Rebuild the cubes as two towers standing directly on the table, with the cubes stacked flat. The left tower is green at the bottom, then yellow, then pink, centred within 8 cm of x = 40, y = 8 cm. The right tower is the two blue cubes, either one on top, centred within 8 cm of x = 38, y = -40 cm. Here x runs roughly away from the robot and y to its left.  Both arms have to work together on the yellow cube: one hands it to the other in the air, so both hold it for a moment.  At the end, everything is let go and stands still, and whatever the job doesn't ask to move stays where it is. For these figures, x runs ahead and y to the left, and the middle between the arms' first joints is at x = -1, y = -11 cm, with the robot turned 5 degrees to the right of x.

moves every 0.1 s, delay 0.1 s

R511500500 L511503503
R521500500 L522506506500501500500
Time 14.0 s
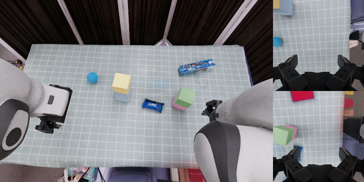C569 R561636268499600500490499401085e548552151 L435634281498600504488503401085e424553161

R534500501 L536509510500502500500
R544500501 L546511513
R549501502 L551513515499502499500
R550502503 L551513515
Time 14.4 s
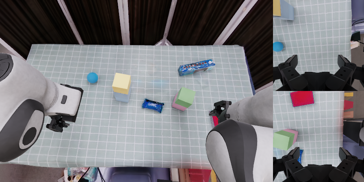C569 R569636268498600500489500401085e549552151 L444636283498600504485503401085e424551164

R550503504 L551514516499502499500
R549503505 L550514516
R545504505 L551513516499502498500
R541504506 L551513516
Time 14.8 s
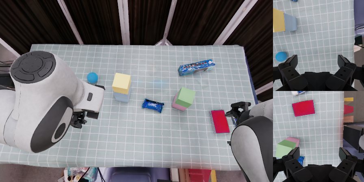C569 R582635267498600501488501401085e549551153 L457640286497600503482503402085e426548172

R528504505 L551513516499501498500
R518504505 L551513516499501499500
R510504504 L551514515499501499500
R507504504 L552514515499501498500
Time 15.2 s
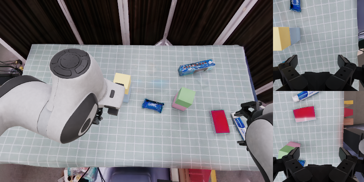C569 R589636267498600501488500401085e549550156 L469643289498600503479503402085e428546180

R507503503 L552514515499501498500
R507503503 L552514515499501498500
R506503503 L552514516499502498500
R505503502 L552514516
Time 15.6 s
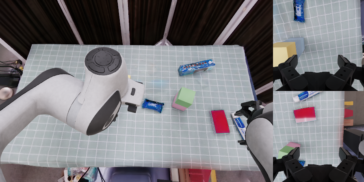C569 R590636268498600500489500401085e550549157 L485647292498600503476502403085e432544191

R503502501 L551514516499502499500
L550515517
L550515517500502500500
L549515518
